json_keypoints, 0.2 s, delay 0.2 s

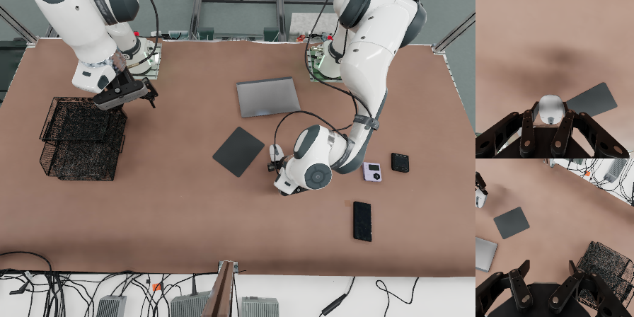R 483 -293 337, 12 3 -99, 45 -89 3, 88. L 573 201 99, -39 -9 -92, 23 -97 0, 57. Camera 837 26 931, -32 0 -95, -1 100 0
{"right": {"points": [468.5, -297.3, 455.8, 458.4, -245.4, 335.3, 507.3, -341.5, 338.1]}, "left": {"points": [619.6, 211.4, 208.7, 581.4, 163.3, 98.6, 563.8, 237.9, 98.8]}}

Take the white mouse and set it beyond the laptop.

{"right": {"points": [440.1, -245.6, 438.4, 431.0, -188.7, 320.1, 489.0, -279.7, 321.1]}, "left": {"points": [597.1, 181.3, 239.5, 561.1, 145.3, 129.2, 546.0, 179.1, 129.3]}}
